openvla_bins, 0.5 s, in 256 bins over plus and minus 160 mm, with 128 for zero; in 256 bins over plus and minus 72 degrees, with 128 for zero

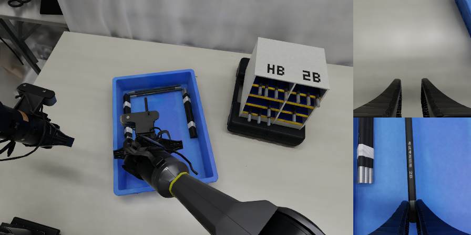R -71 78 634, -6 5 100, 99 -13 6, 7. L -293 47 569, 7 25 97, 96 25 -13, 20. Camera 654, 0 -49 -87

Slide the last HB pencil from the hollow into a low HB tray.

212 148 79 124 137 144 0 128 128 128 128 128 128 52
